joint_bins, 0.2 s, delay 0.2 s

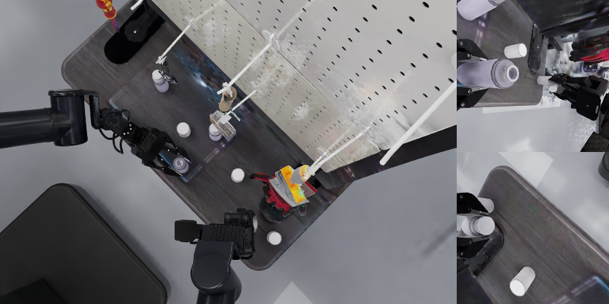R joints -48 -41 75 -78 46 0 59, 517 -253 98, 29 -10 -95, 69 71 13, 27. L joints -39 12 -69 -38 28 -15 -39, 492 -35 70, 22 -85 -47, -97 -25 0, 32. Camera 485 -192 1401, 9 8 -99, 73 -69 1

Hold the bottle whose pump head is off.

129 137 139 140 146 134 124 0 127 128 126 128 129 128 129 0
